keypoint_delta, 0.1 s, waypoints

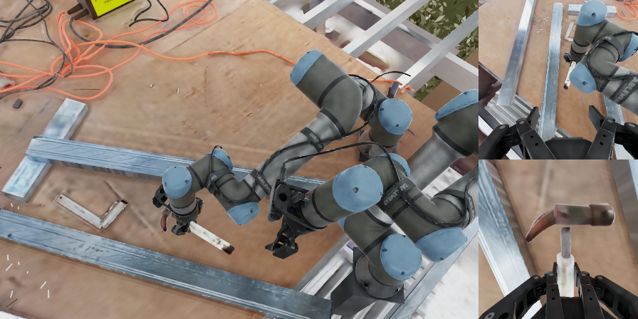R -161 1187 450, 0 100 0, 53 0 85, 29. L 75 868 317, -45 89 9, 19 0 98, 88. Camera 1287, 0 86 51, 100 0 0

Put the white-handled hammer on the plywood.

R500520500515500524485500476 L500500500
